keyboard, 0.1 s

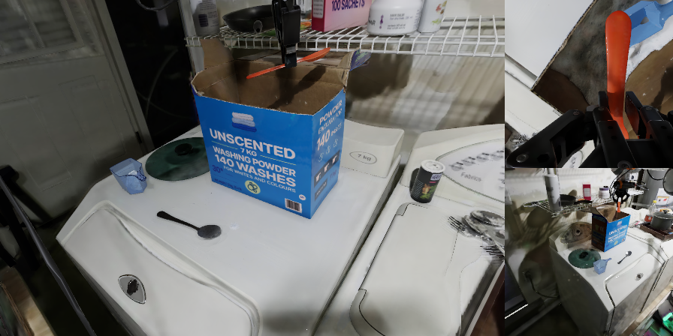R 57 125 524, 9 100 -1, -8 2 100, 18. Camera 439, -5 57 82, 100 9 0

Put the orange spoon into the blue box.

> f11 x18
